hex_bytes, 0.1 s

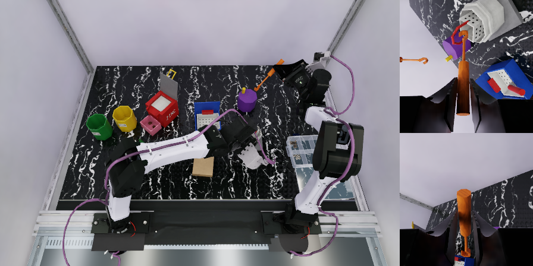R 294 710 706, -34 0 94, 64 73 23, 16. L 142 777 468, 52 70 49, -60 70 -38, 16. Camera 952, -1 86 51, 100 1 0

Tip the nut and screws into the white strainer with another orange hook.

800800800800800800FFF8067FE8027F67FF802FFF
